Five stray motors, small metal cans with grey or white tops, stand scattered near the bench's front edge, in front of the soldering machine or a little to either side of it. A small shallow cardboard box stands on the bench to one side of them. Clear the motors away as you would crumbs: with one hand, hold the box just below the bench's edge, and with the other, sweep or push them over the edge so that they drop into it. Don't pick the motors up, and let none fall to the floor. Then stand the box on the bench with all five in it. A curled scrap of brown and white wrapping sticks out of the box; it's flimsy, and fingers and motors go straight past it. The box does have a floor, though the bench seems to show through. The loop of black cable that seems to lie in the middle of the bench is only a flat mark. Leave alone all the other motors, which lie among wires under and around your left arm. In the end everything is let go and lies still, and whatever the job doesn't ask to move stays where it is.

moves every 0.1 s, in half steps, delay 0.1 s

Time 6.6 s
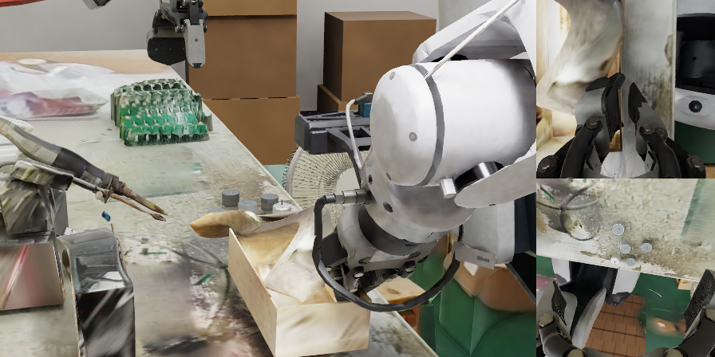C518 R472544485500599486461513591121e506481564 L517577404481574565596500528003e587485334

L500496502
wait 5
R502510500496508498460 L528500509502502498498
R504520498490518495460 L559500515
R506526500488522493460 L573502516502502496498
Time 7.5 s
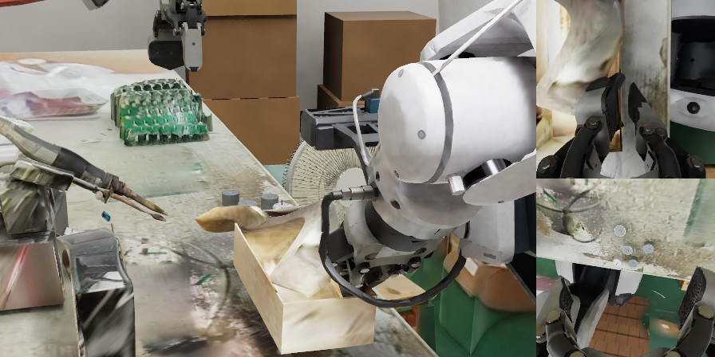C518 R472545484500599483465515592099e507481565 L520576405481573566596499528003e588483333

R504526502488522495460 L575502518502502494498
R506526502488522495460e525504517 L573502518502502494498
R506526502488522493460e525504515 L573502518502502494498
R504526504490522493460 L575502518
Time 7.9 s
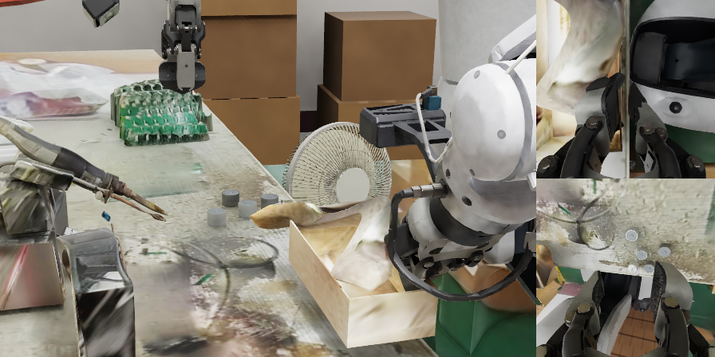C518 R473550484500596472482527595034e513484568 L535576409484573567596496527003e591476331

R504526502488522495467 L577502520502502496498
R506524502488522495483 L577502520504502494498
R508526502488522493500 L575508520504502494498
R508526502488524493500 L575516522504502494498
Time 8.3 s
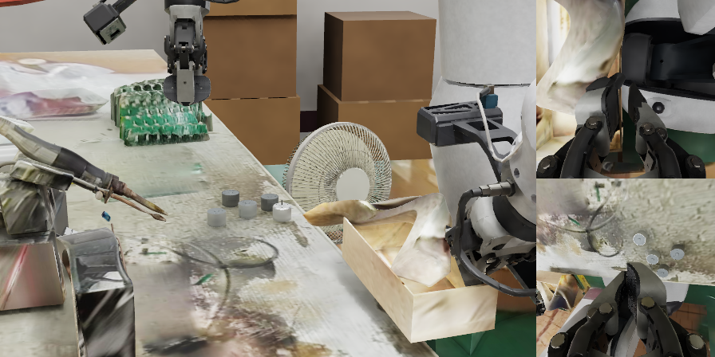C518 R473554483499594465497535594000e517487570 L547576412486572568596494527003e593472330

R506526502490522493500 L569518520504500492498
R506526502492522492500 L539538522506500492498
R504526500492524492500 L515560525510500491498
R506524500492522492500 L499564524508500494498
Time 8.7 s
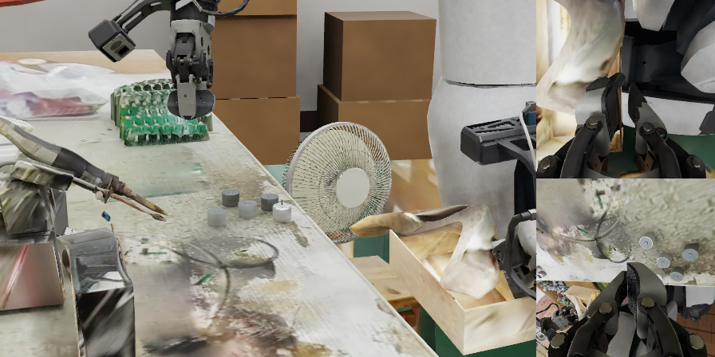C518 R474558483496591458514542590000e523490571 L558582416491570571596487525003e596476333

R506524498494524492500 L489562529506500496498
R506524498495526490500 L484562537508500496498
R506522496495522490500 L482556537508500496498
R504520496495522490500e508512496 L478538547
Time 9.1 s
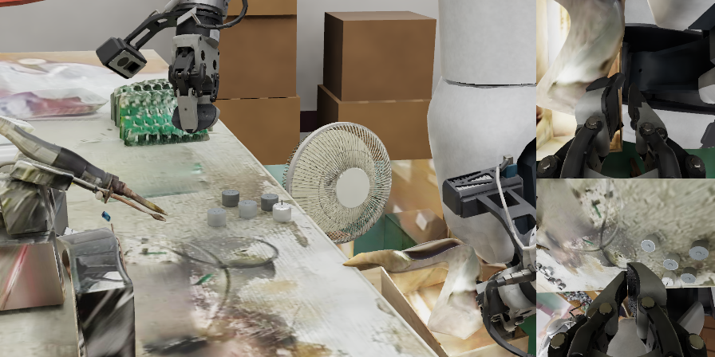C518 R474562483493589455531544584000e528494571 L557595422494566575595482524003e598490342

R502520494497524490500e506512494 L473524561
R502520498501522490500 L474514569
R502518496501524488500 L477518567504500496498
R500518496503526488500 L482522569506500492498
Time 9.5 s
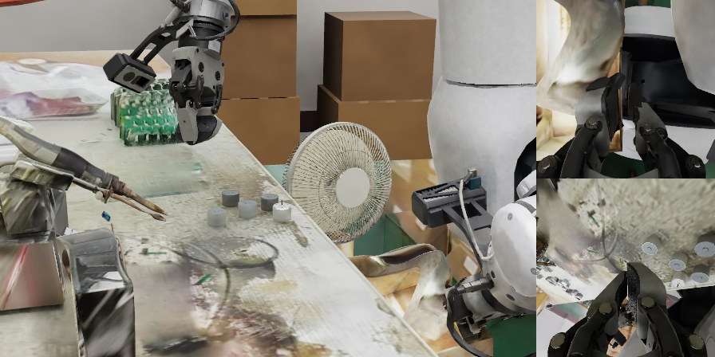C518 R475566482492589456549542576000e528495570 L552600433494566575595481524003e597500350

R496516502504520492500 L485518557504500492498
R494514502505520490500 L485514561506502492498
R496516500507526488500e474492491 L483514567506502492498
R496510496506520492500 L483508559506502494498
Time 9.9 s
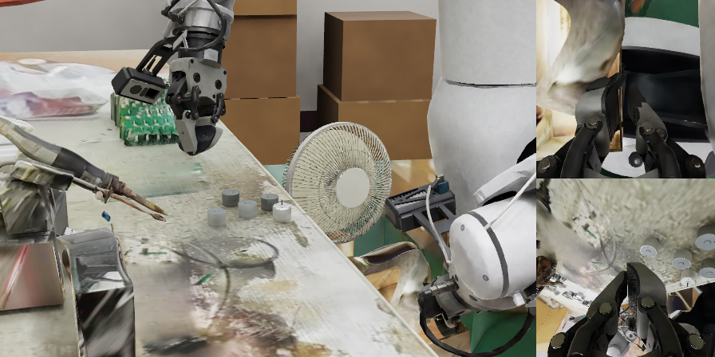C518 R475570483493591460565535568000e525494569 L549604445499564577594474523003e594508359

R496510496505518490500 L483498559506502494498
R496512494507524486500 L483496565506502492498
R494510494505518490500 L483490561506502494498
R496508492507518490500 L483492559504502494498
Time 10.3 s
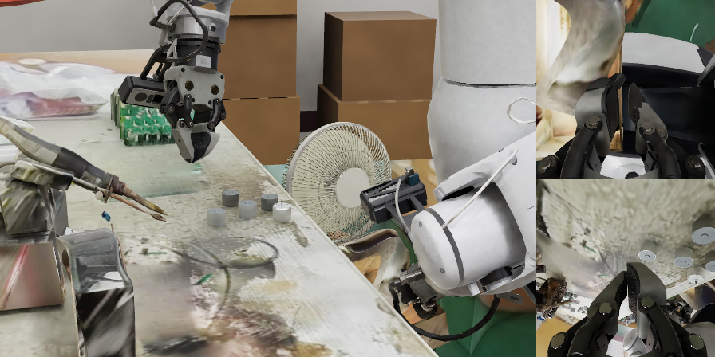C518 R474572483495594466577525558000e521495567 L546604457503561579592468521003e590514367

R496510496509522486500e469498482 L483492565502502492498e470522532
R495506490505518488500e465488486 L485488561504502494498e469518524
R490508499510516491500 L482480543
R492508496509518490500 L484476531502502496498
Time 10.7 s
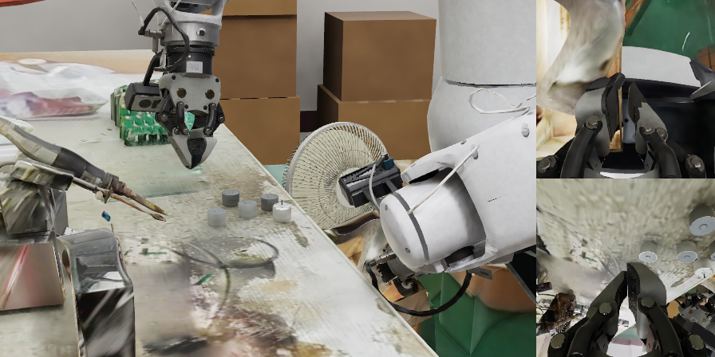C518 R473574483499596474588513546000e516495564 L543602468506560580591464520003e585518372

R496506492505516490500 L482468531
R494504494504510494500e471484489 L483476523
R494508496507516490500e463484484 L493488512e484502491
R492510502513524483500 L498494506e481500485
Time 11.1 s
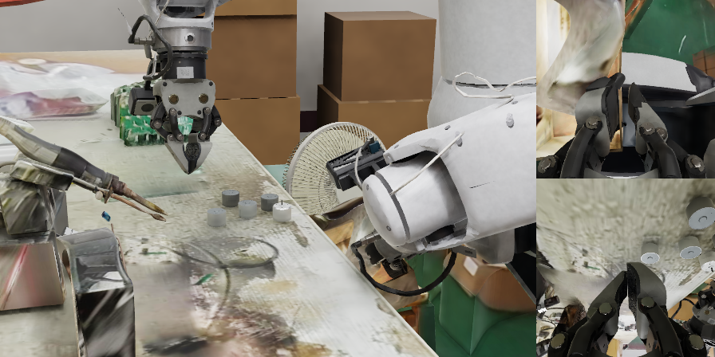C518 R473576483505597478593504536000e511495560 L540597472507558581590462520003e584519374

R490512497515528481500
R492512492513528481500
R491512490513528481500 L500498504
R492512492513528483500
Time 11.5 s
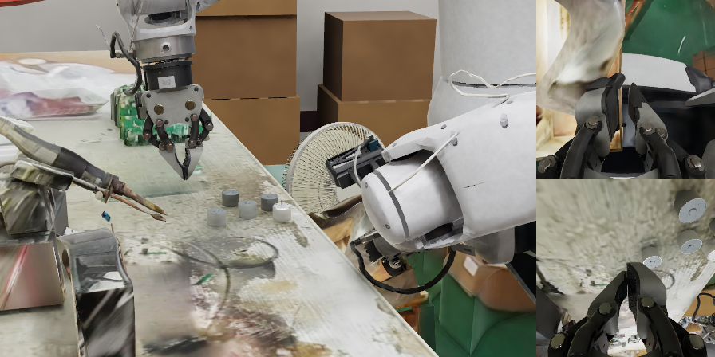C518 R472578483514598486598489518000e506495555 L540598472507559581590462519003e582518372

R494508492507516490500e473490477
R496508494507516490500e471486477 Le488500491
R492510498513522485500 Le485500489
R492508496509516490500
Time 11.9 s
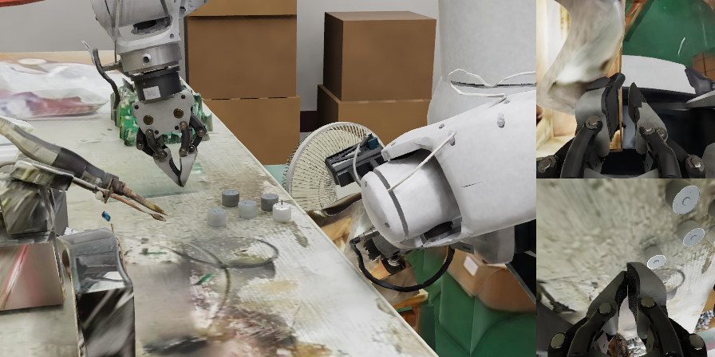C518 R472580483522597491597478501000e502494550 L540597472507558581590462519003e581518372

R496504492502506496500
R500502496
hold
hold
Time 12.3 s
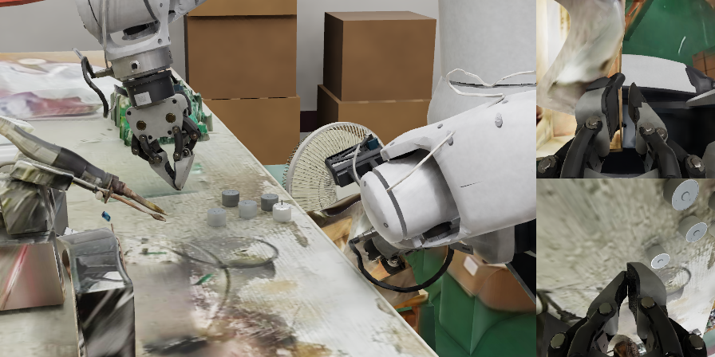C518 R471581482525596492597475495000e500495547 L540597472508559581591462519003e581518371

hold
hold
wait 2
R512524499
R526546501
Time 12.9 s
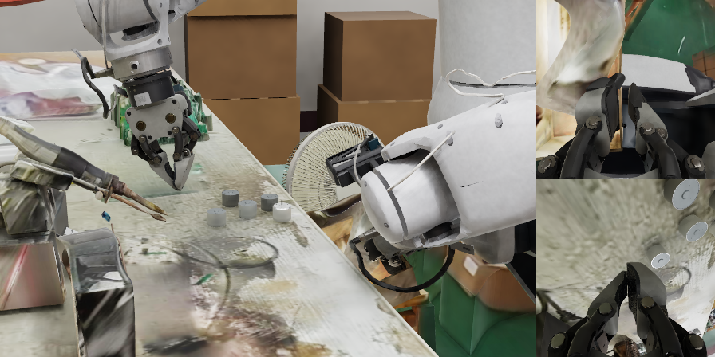C518 R471582482524597491597475495000e501495547 L540597472508558581591462519003e580518371

R532546504
R526534503
R538518498
R556508495e509494520
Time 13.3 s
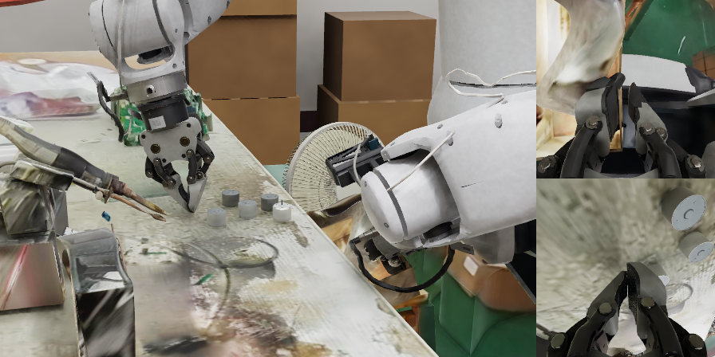C518 R476589482525597491597475495000e503498547 L540597472508558581591462519003e580518371

R568502497e511492525
R566500503
R570500500
R578502500 Le490498493
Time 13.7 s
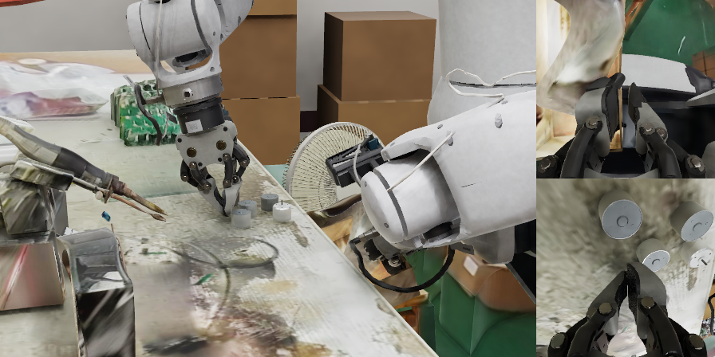C518 R490589480524597492597475495000e506497551 L540597472508558581591462519003e580518371

R552500501 Le490498493
R552500501
R560500499
R558502499
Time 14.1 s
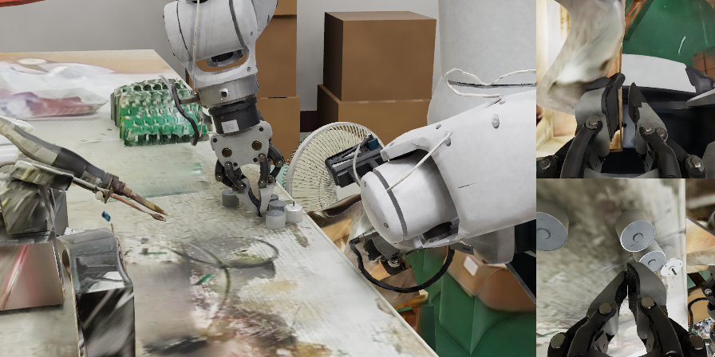C518 R499589480524597491597475495000e509498554 L540597472507559581591462519003e579518370

R558502499
R566500499
R566500499
R534472502
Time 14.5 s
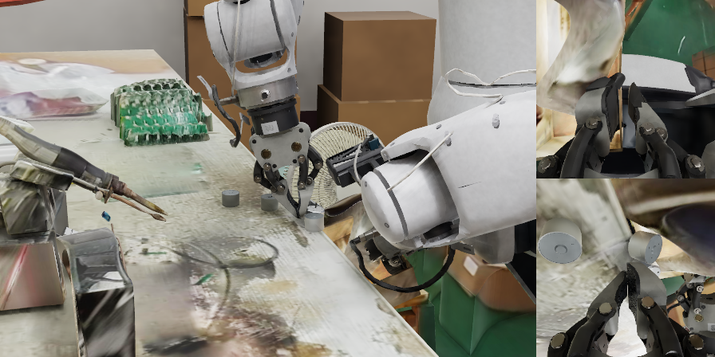C518 R511589479525597491597475495000e511499556 L540597472508558581591462519003e579518370

R508444504
R466454502
R436478501e472476495
R430492506502500502500e469478490
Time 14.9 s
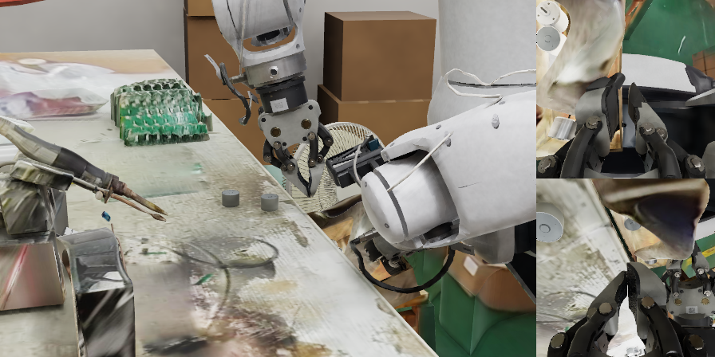C518 R511582479526596491596473496000e511497558 L540598472508559581591462519003e579518370

R432494511500492504500 L501496516504500498498
R431498522500486502500 L502492532506500498498
R437498523502490502500 L502488538506500498498
R435498523502488502500 L493484550508502498498
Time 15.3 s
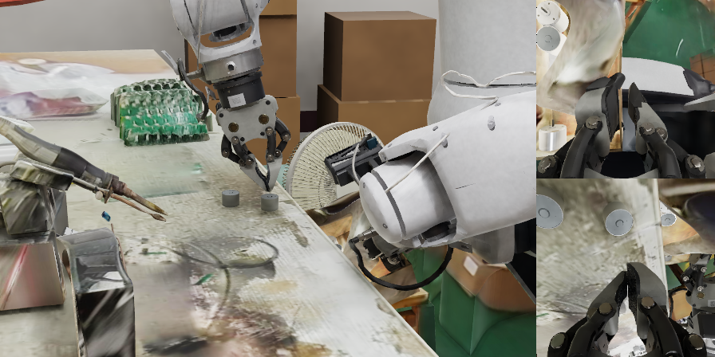C518 R498581482526596493597474502000e506493556 L540597475508557582590461518003e578519372

R435498527500484500500 L483484559510502495498
R437500527500488502500e476476491 L481480559510502495498
R437500527500486502500e473476489 L482490545
R434498531502482500500 L482496537
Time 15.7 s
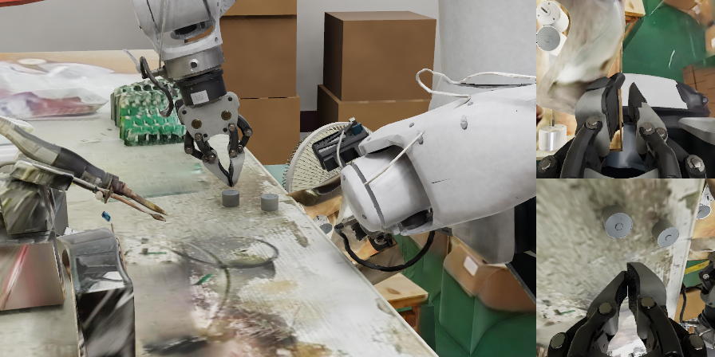C518 R486581487526596496596474513000e502490555 L537594485510552585589457515003e575521379

R437498527502486502500 L484496531e475506519
R469524514 L491496518e480502507
R498548504 L498500506
R518548503
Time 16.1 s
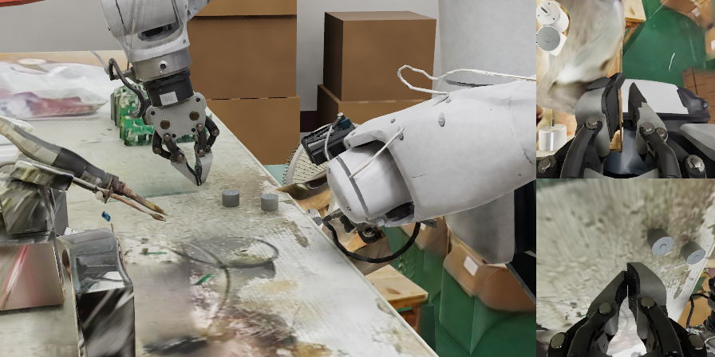C518 R477583491525597498595476521000e500489552 L535594490511552585589457515003e571522382

R522534503e500504496
R536516506e505494512
R551504511
R563500515
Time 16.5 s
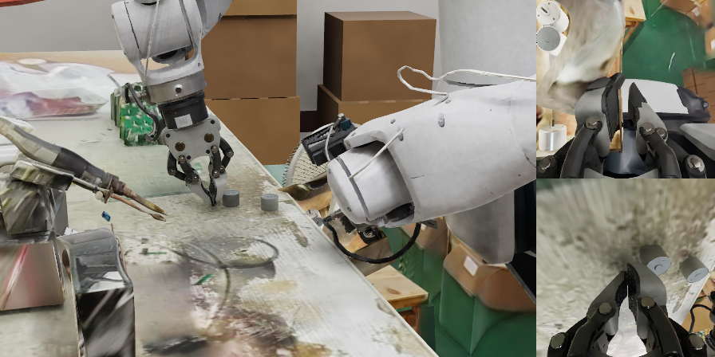C518 R483589491525597498595476521000e501490553 L535594490511552585589457515003e571522382

R571502518
R575502520
R577500520
R553500515
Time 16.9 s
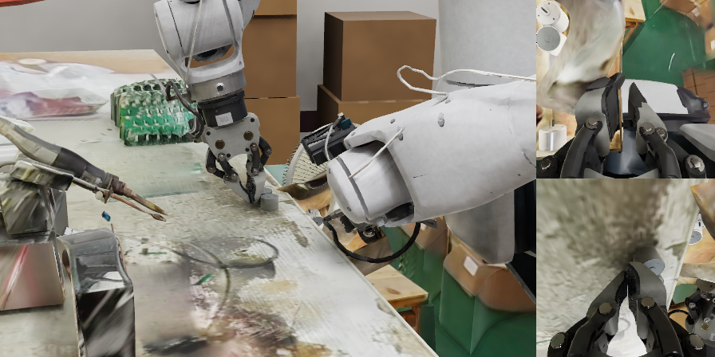C518 R495589494525597499595476521000e505490558 L535594490511552585589457515003e571522382

R549500514
R551500513
R557500513
R541500510 Le490500495
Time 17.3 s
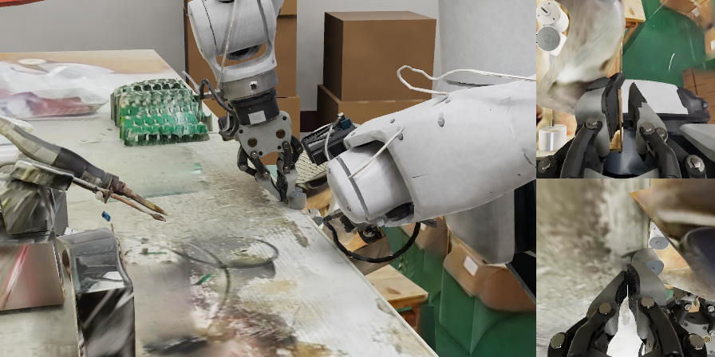C518 R505589496525597499595476521000e509489562 L535594490511552585589457515003e571522382

R520490507 Le490500493
R506480504
R500478504
R498482502
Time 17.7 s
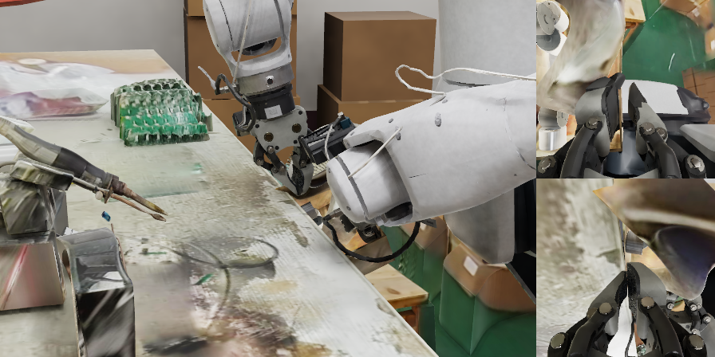C518 R510587497526597499594475521000e511488564 L535593490511552585589457515003e570522381

R498484502
R498484502
R498484502
R498484502
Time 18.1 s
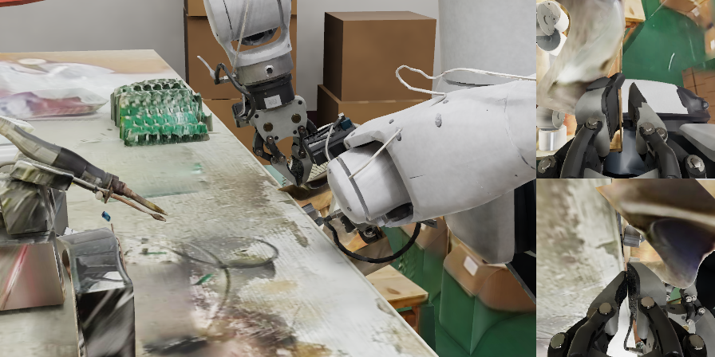C518 R510583497526597499594475521000e511487565 L535594490511552585589457515003e570522381

R498490502
R498496502
hold
hold
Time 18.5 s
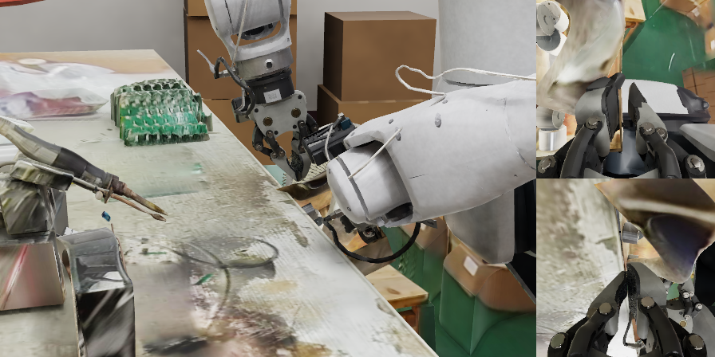C518 R509582497526597499595475521000e511486566 L535594490511552585589457515003e570522380

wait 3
R472490507498498504500 L507500486
R447478515496494508500 L517500471
R439476515499494510500 L522504467
R441474515499496510500 L524512455494498502498
R441468515497494510500 L523520441490498505498
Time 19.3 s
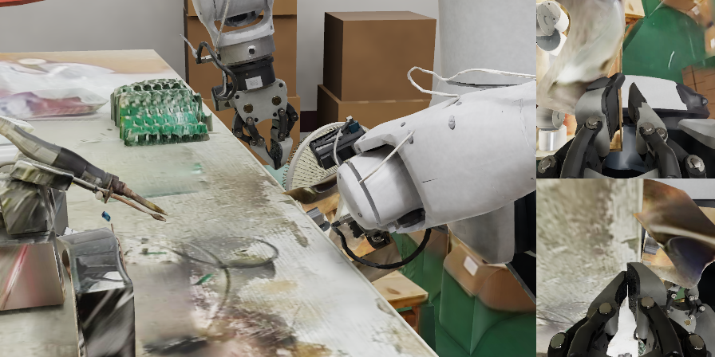C518 R501578499521598498595480525000e511483568 L537594485510552585589458515003e572521376

R445470515499494510500 L523524439490498503498
R458460510498496508540 L521528443492500504498
R468450510498498504540 L519532443494500506498
R470442508498498504540 L523540437492498504498
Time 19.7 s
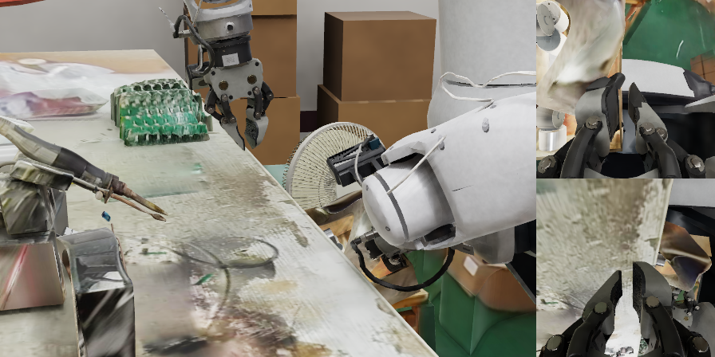C518 R492571501517599497595485529020e511479569 L541598473507557582591462518003e576518369

R480466505500500504540 L518530459494500502498
R490458503500500502540 L520516455496500504498
R498440504500500500540 L519508443498500506498
R490438503500500502540 L525514435494500506498
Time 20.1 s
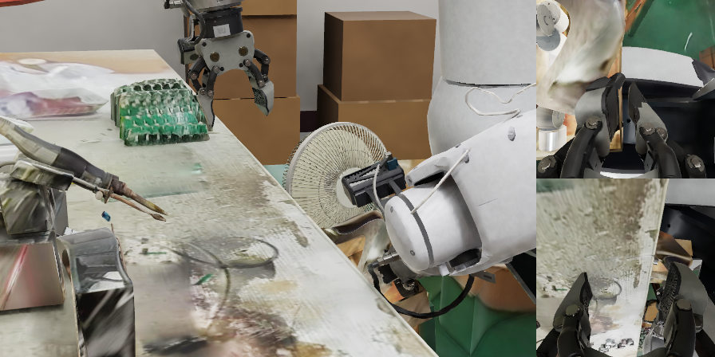C518 R489559503516599497595486529086e512474572 L544603462504559580592467520003e579515362

R492468502500500502535 L521512437496498508498
R496490500500498502521e494480500 L521506437501498510498
R500500500500498500508e492482500 L523512437498500508498
L521500437507500510498
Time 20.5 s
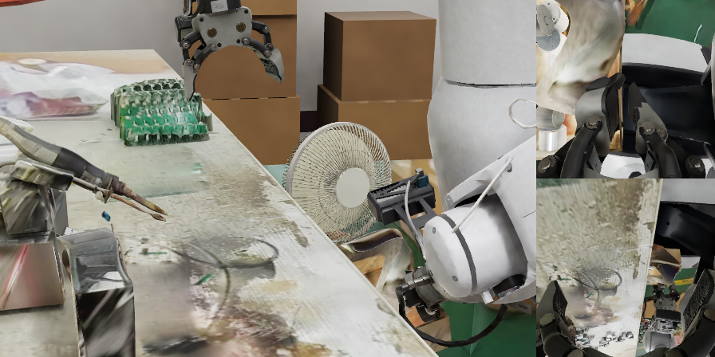C518 R488555503515599497595486529120e512471573 L547604451499560580594473521003e582510355

L519484435515498513498
L522490431513498511498
L525496439512498509498
L521496447515498511498
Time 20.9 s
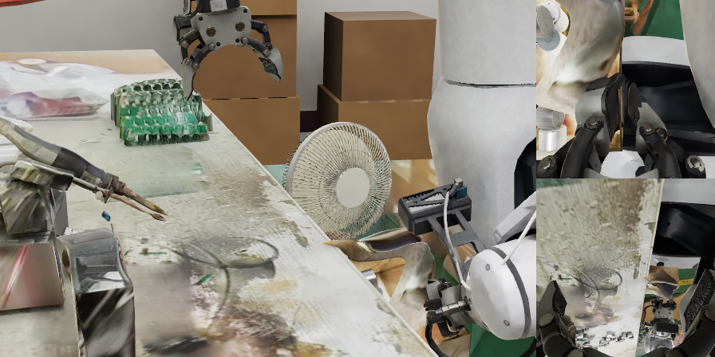C518 R488555503515599498595486529120e511470572 L550600438492549587596480520003e584503347

Re494484500 L523478449511498511498
Re494482500 L526458455505496512498
R496498502 L526442461505496512498e530446462
L519458473502498508498
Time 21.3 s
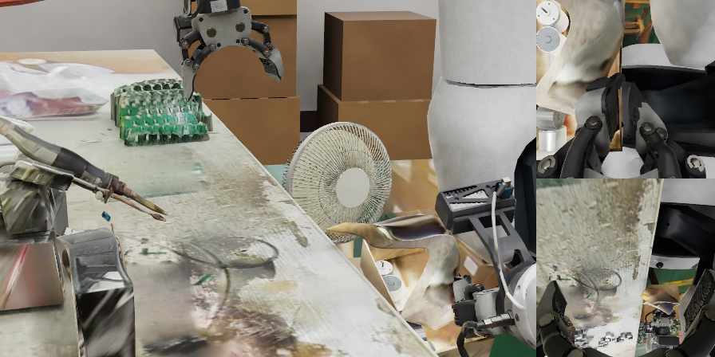C518 R488555503515599498595486530120e510469572 L553594430486543589597487522003e586498343

L513458477498498508498
L509442480499498510498
L511432477498496508498
Re494484500 L509454486
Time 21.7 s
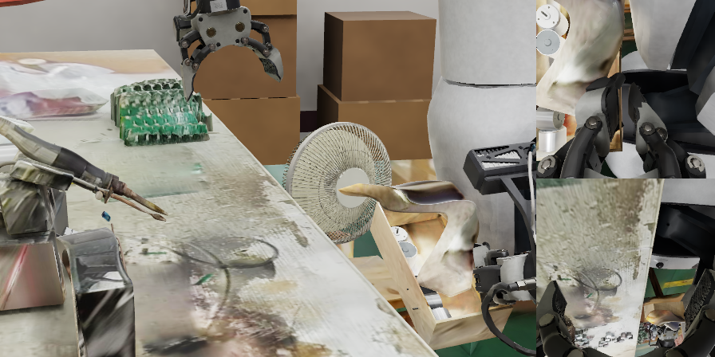C518 R488555503515599498595486530120e510468572 L555583426480541589597494524003e588488336

Re494484498 L487468485490498501497
L463468478484496501497
L451466476484494503498
L445490477482496499498
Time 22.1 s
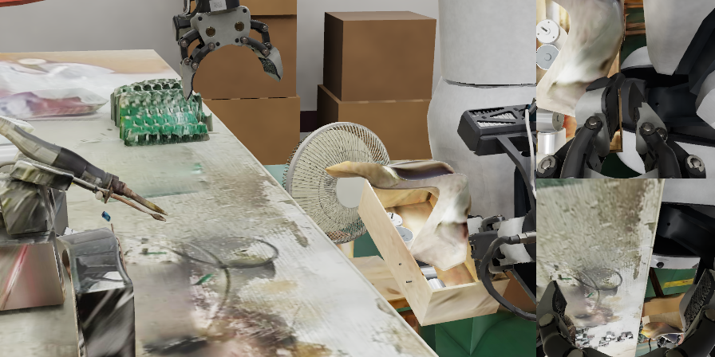C518 R488555503515599497595486530120e509467572 L550575422477548585596497528003e587480331

L439508477480496495498
L427512474478494497498
L447506483486496499498
L449508485486498499498
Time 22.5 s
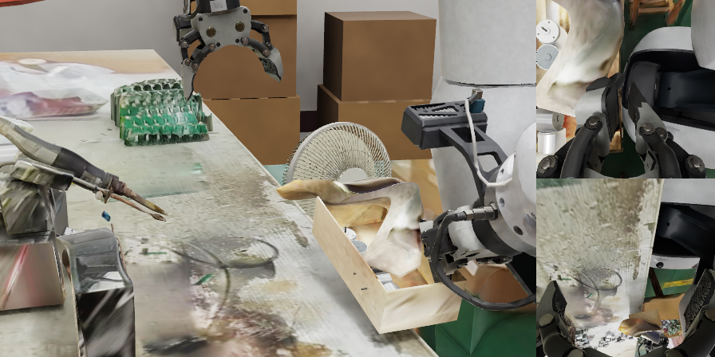C518 R488555503515599498595486530120e509466572 L537576417476560576595498532003e584478330

L439514479482496495498
Re496486498 L425510478482494499498
Re496486498 L441506485486496501498
L459514490490498501498
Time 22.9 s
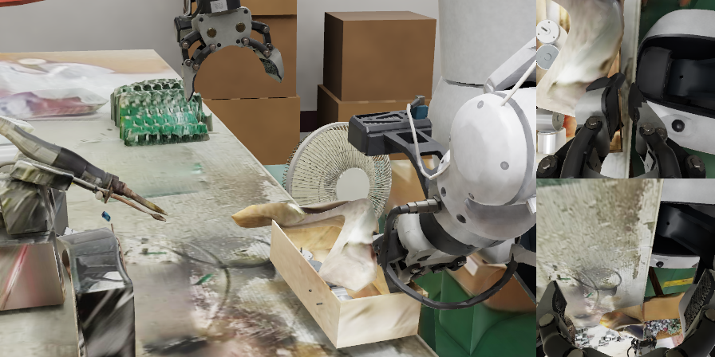C518 R488555503515599497595486529120e509466572 L527579414476569568594498535003e583480330

L468520492492498500498
L471522489492498500498
L475518489494498500498
L480516491
